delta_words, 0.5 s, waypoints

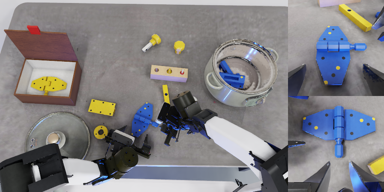R 76 832 264, -46 87 20, 39 0 92, 26. L -24 848 235, 35 51 79, 92 0 -40, 81. Camera 882, 1 91 41, 100 -1 0

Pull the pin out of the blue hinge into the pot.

R right 0 tipaway 0 open 1 L right 16 down 26 away 40 tipaway 0 open 1
